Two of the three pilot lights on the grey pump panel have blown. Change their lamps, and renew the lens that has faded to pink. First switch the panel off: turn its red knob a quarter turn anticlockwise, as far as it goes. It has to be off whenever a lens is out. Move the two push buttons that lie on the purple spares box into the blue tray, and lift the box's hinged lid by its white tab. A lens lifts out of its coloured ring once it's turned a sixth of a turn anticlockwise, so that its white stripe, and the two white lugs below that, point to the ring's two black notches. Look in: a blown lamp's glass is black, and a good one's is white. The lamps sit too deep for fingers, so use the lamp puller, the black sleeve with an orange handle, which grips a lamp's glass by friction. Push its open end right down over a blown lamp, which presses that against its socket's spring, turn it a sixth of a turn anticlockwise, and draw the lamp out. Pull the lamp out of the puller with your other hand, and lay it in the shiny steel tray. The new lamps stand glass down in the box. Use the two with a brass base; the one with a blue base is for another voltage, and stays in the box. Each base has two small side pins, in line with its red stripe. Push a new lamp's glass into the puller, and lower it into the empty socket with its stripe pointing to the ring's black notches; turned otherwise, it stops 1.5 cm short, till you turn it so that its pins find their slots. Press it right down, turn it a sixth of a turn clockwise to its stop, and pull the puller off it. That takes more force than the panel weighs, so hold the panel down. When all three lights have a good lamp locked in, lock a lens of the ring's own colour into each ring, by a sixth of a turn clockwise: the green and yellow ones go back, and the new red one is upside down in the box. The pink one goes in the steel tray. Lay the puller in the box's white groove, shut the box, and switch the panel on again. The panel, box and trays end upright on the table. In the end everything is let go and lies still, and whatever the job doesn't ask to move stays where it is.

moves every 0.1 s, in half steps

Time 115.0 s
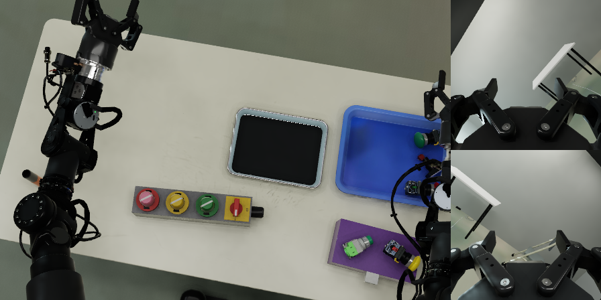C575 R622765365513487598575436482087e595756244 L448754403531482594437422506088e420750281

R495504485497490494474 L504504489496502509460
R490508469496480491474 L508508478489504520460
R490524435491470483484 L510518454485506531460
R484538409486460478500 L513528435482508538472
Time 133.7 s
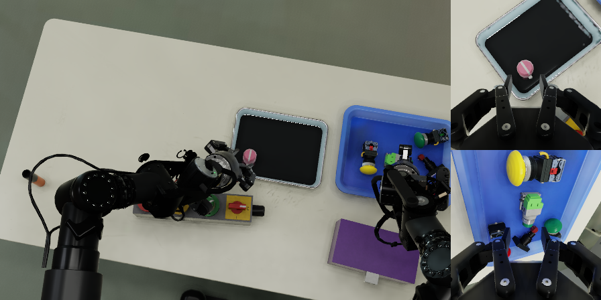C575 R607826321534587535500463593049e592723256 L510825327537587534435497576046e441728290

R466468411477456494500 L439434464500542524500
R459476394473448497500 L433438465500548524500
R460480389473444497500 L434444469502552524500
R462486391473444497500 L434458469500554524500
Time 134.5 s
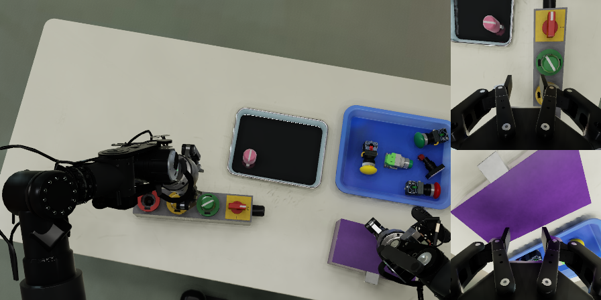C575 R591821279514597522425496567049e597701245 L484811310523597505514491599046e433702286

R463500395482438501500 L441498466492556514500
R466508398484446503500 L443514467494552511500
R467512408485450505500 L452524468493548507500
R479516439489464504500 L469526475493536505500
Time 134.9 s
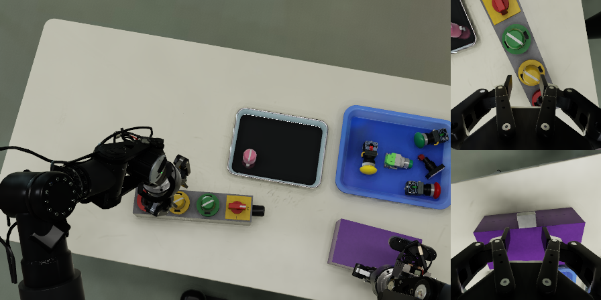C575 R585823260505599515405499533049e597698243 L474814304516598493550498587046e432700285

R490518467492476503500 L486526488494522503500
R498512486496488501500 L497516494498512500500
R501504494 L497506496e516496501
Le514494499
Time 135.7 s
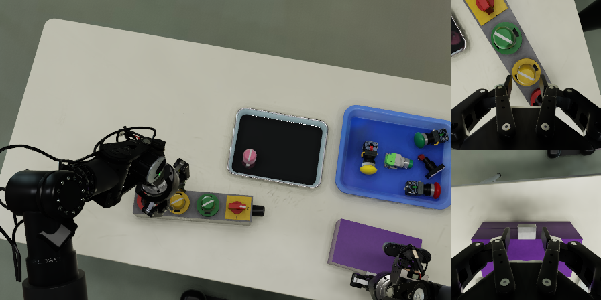C575 R584824257503599513403500525049e597700245 L473816303515598491557499582046e435702286

hold
R498524502 L504522497
R499548504 L505542495
R500542498 L503538493
R501526494 L501522496
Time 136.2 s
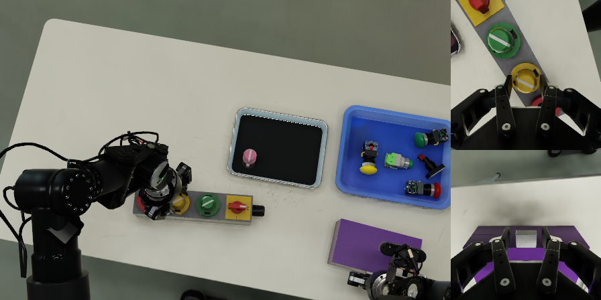C575 R584831258503599513403500525049e596705248 L473822302515598490557499582046e437705287

R500510498500500500476 L500508500498498502473e518500501
R500504500500500500476 L500502500500498502473e516496499
R500500500500500500485 L501500504502502500483
R500500500500500500495 L500500502500502500488
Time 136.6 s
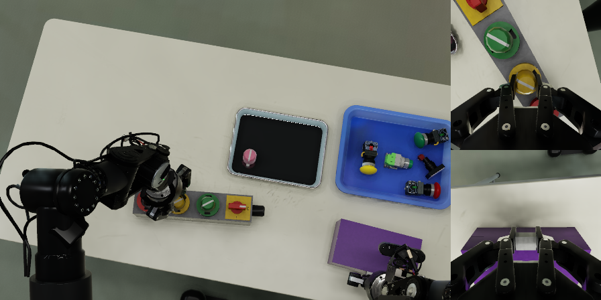C575 R584832258503599513403500525031e596706249 L473823302514599490556500583033e439705287

R500500500500500500495 L501500504500500500488
R500500500500500500495 L500500502500500500488
R504472509496500501505 L500500502500486500490
R506444519491500504500 L500500502500472500490
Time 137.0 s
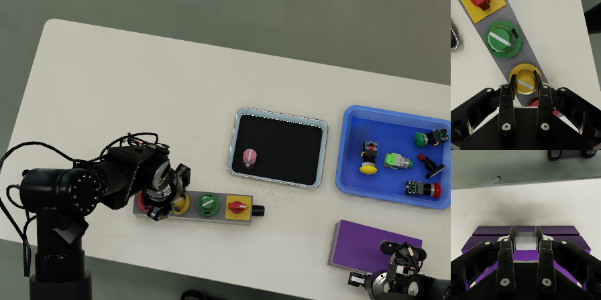C575 R584830257502599510403500525031e596704248 L473823302514599490553501585033e439705287

R512422547491500504500 L500500502502458498490
R516416566491500504500 L500500502502448498490
R517430572494500501500 L500500502500444500490
R516448568498500500500 L500500502500444500490
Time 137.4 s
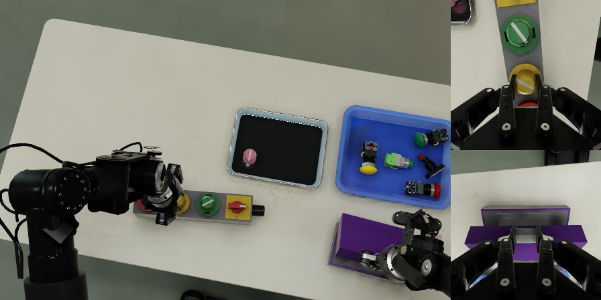C575 R586815267499600499403499526031e592692244 L474823302517599498514500599033e434706287

R509474541500498500514 L500500500500446500490
R506490519504498499507 L498500500500444500490
L498500500500446500490
L500500500500448500490
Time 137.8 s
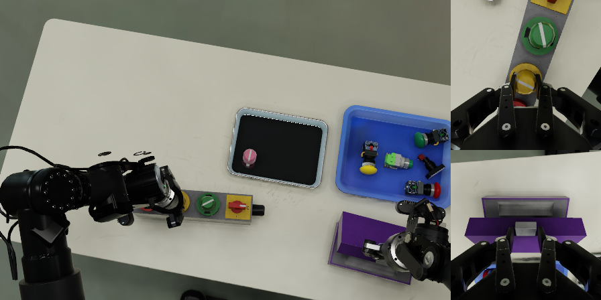C575 R587812271499600500403499525038e591691244 L474823302516599504477500597033e430707287

L500500498500460498490
L500500498500472498490
R494514479508500499500 L500500498500486498490e514490499
R488528457515500495500 Le520486498
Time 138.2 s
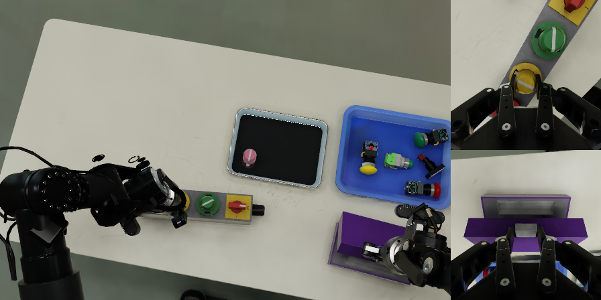C575 R587814269501600506403500524038e593692243 L473823302516598508456500590033e429706286

R483532440514502498500 L502478500
R483532442512502498500 L502456498
R489520463 L482440479
R494506481e511508494 L466434459
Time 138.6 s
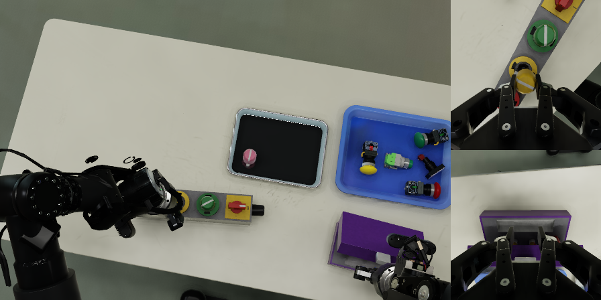C575 R585819261503599513403500525038e596694241 L471814299515599508457500590033e427700284

Re509504492 L448490428
L443544407e467518500
L451586399e490562524
L468604414
